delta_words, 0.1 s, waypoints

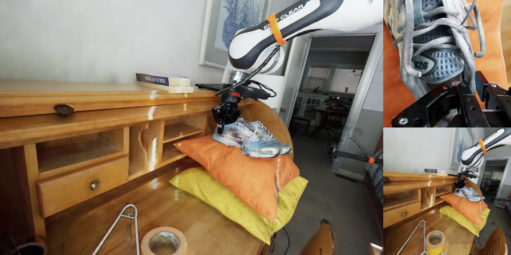R 135 186 668, -8 100 1, -82 -6 -58, 12. Camera 472, 3 27 96, 99 -11 0

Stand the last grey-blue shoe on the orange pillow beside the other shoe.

R left 1 down 18 near 4 tipnear 1 tipleft 2 close 12
